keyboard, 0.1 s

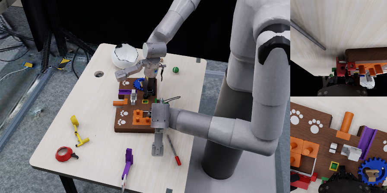R 3 946 904, -14 99 -4, -27 0 96, 0. L 63 935 785, 5 77 64, -100 1 7, 21. Camera 984, 0 72 69, 100 0 0

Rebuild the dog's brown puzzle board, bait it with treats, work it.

L> a1 s1 x21
